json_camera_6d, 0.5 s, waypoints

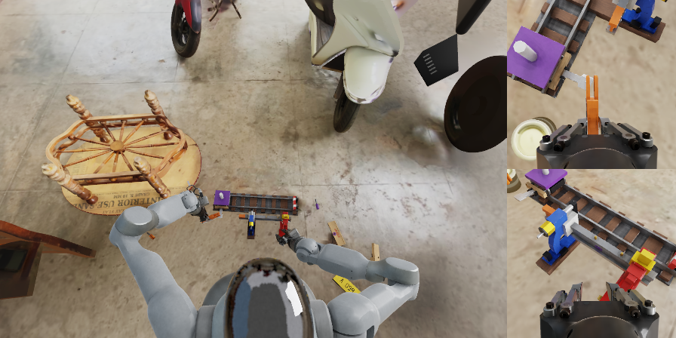R 136 339 1390, -32 -2 95, 82 -51 26, 35. L -253 272 1452, 18 41 89, 38 81 -45, 16. Camera 1541, -1 -47 -88
{"right": {"position": [0.136, 0.339, 1.390], "rotation": [-0.479, -0.858, -0.184, 0.818, -0.512, 0.262], "gripper": 0.035}, "left": {"position": [-0.253, 0.272, 1.452], "rotation": [0.907, -0.421, 0.015, 0.383, 0.809, -0.447], "gripper": 0.016}}

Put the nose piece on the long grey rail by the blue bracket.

{"right": {"position": [0.136, 0.339, 1.390], "rotation": [-0.478, -0.859, -0.182, 0.819, -0.511, 0.261], "gripper": 0.036}, "left": {"position": [-0.168, 0.261, 1.493], "rotation": [0.999, 0.020, -0.038, -0.036, 0.884, -0.466], "gripper": 0.000}}
